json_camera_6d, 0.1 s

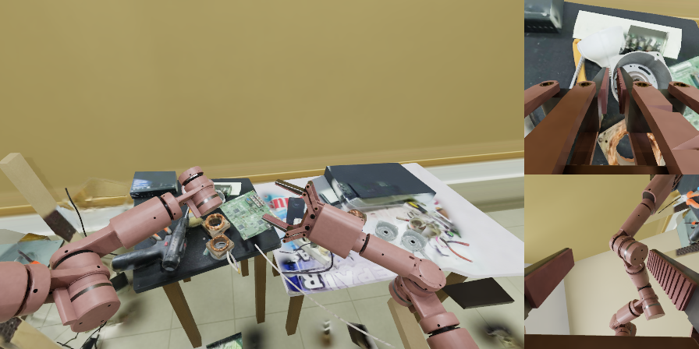R 16 53 540, -88 -40 24, -30 88 36, 80. L -204 84 882, -13 24 96, 98 -14 17, 9. Base. Camera 700, 0 -77 -63
{"right": {"position": [0.016, 0.053, 0.540], "rotation": [0.357, -0.249, 0.900, -0.304, 0.881, 0.364], "gripper": 0.080}, "left": {"position": [-0.204, 0.084, 0.882], "rotation": [-0.175, -0.960, 0.220, 0.976, -0.139, 0.167], "gripper": 0.009}, "base": [0.000, 0.000, 0.000]}

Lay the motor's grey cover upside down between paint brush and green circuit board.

{"right": {"position": [0.016, 0.053, 0.540], "rotation": [0.357, -0.249, 0.901, -0.304, 0.880, 0.364], "gripper": 0.081}, "left": {"position": [-0.203, 0.084, 0.883], "rotation": [-0.180, -0.957, 0.228, 0.975, -0.143, 0.170], "gripper": 0.000}, "base": [0.000, 0.000, 0.000]}
